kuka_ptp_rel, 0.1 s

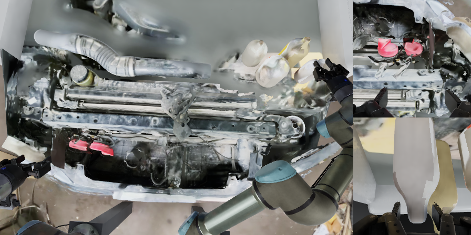R joints 42 -36 57 -160 -35 -33, 855 -733 546, 89 23 -39, -23 97 4, 53. L joints 71 -127 113 -103 -82 -16, 367 358 709, 47 -1 -88, 1 100 0, 88. Camera 357 -122 1530, 21 2 -98, 6 -100 0

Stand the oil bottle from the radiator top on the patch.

R: PTP_REL {A1 0.01, A2 -0.16, A3 0.32, A4 -0.60, A5 -0.23, A6 0.40}
R: GRIP(63.0)
L: GRIP(87.6)
